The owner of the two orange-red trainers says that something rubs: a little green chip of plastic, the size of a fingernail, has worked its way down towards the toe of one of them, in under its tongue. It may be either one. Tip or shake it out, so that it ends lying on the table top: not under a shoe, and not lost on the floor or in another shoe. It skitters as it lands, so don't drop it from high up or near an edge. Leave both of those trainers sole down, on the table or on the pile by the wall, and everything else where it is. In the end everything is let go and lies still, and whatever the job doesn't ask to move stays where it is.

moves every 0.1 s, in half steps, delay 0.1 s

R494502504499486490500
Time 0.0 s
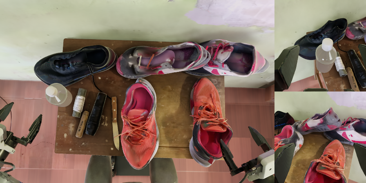C580 R565662251462526589592509538082e552668186 L430666267538529588592493462082e440675202

R491502509499474482500
R487506511498464474500
R485508509498462474500e542468495
R484512507498462474500e544464493
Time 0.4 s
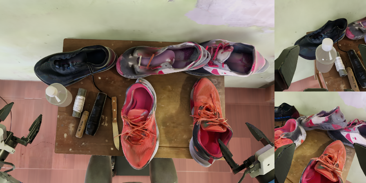C580 R564663253452531582586500551082e556667187 L430666267538529588592493462082e440675202

R480510507501460478500
R481508509503460480494
R482508507501460478494
R486512505500462474495e539466511
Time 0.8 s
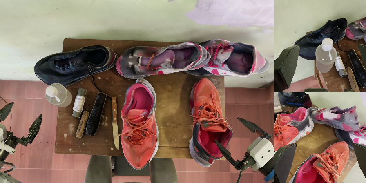C580 R561665254439540568571489570078e563662188 L430666267538529588592493462082e440675202

R486512503500462474500e539460509
R482510503503460478500
R482506505505460482500
R486508503505460480500
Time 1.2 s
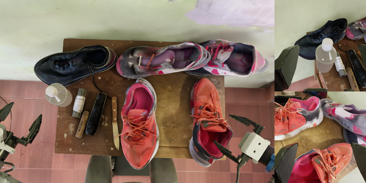C580 R558667255431550552550480584075e569656191 L430666267538529588592493462082e440675202

R490512503502460476500e530466524
R490514501502460476495e530460524
R486510501505460480495
R486508501507460483500
